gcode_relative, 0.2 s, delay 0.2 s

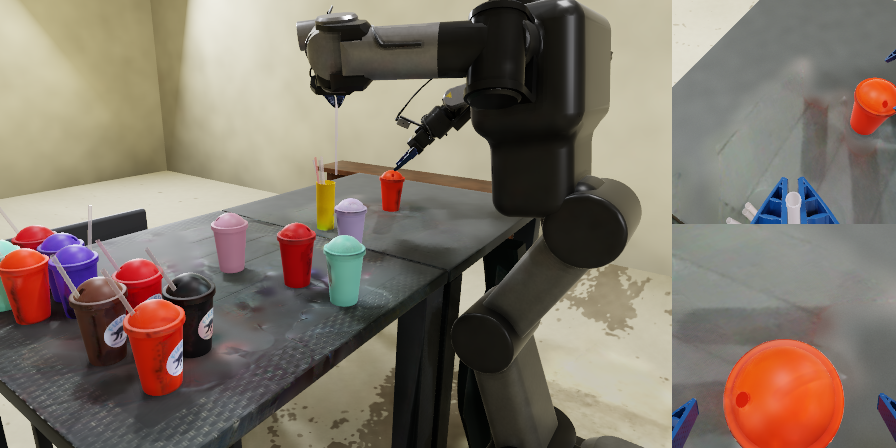R 520 -370 157, 59 30 -75, 46 -89 0, 100. L 556 -73 369, 42 -68 -60, -85 -53 1, 5. Camera -309 1040 459, 58 -75 -30, -79 -62 1

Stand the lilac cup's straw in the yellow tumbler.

T1 G91 G1 X0.0 Y0.0 Z0.0 A0.0 B0.0 C0.0 S100.6
T2 G91 G1 X3.4 Y1.3 Z-1.2 A-0.3 B0.0 C0.3 S0.0
